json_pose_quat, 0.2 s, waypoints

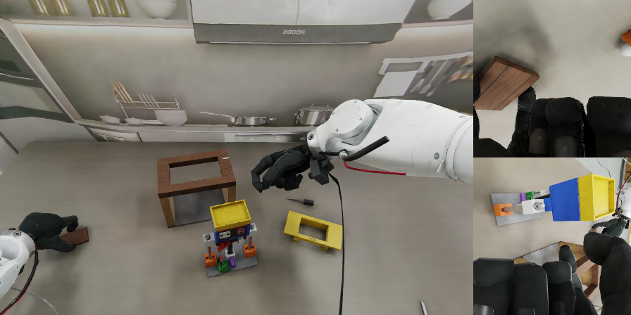R 491 -56 225, -61 78 -14, -46 -20 87, 18, tips -17 -135 176, -16 -165 176, -15 -132 119, 0 -126 108, 13 -127 98. L 469 459 12, 13 -32 -94, 93 37 0, 42, tips -22 125 192, -13 177 185, -9 142 118, 2 139 106, 16 129 87. Camera 96 -6 694, 72 1 -69, 3 -100 1
{"right": {"position": [0.491, -0.056, 0.225], "rotation": [0.054, 0.418, -0.630, -0.652], "gripper": 0.018, "thumb": [-0.017, -0.135, 0.176], "index": [-0.016, -0.165, 0.176], "middle": [-0.015, -0.132, 0.119], "ring": [0.000, -0.126, 0.108], "little": [0.013, -0.127, 0.098]}, "left": {"position": [0.469, 0.459, 0.012], "rotation": [0.147, 0.553, 0.814, -0.097], "gripper": 0.042, "thumb": [-0.022, 0.125, 0.192], "index": [-0.013, 0.177, 0.185], "middle": [-0.009, 0.142, 0.118], "ring": [0.002, 0.139, 0.106], "little": [0.016, 0.129, 0.087]}}

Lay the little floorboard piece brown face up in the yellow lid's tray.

{"right": {"position": [0.491, -0.056, 0.226], "rotation": [0.055, 0.418, -0.631, -0.652], "gripper": 0.019, "index": [-0.016, -0.165, 0.175]}, "left": {"position": [0.468, 0.459, 0.025], "rotation": [0.146, 0.553, 0.815, -0.097], "gripper": 0.035}}
